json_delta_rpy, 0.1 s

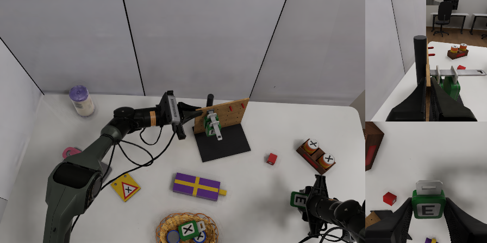R 282 -333 72, 37 11 -92, -93 11 -35, 44. L 521 -12 161, 29 -94 -20, -96 -29 0, 5. Camera 76 8 942, 46 3 -89, 5 -100 -1

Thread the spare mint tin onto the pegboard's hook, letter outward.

{"right": {"position": {"x": 3.7, "y": 10.1, "z": 2.0}, "rotation": {"roll": -2.7, "pitch": -2.0, "yaw": 4.6}, "grip": 0.00}, "left": {"grip": 0.00}}
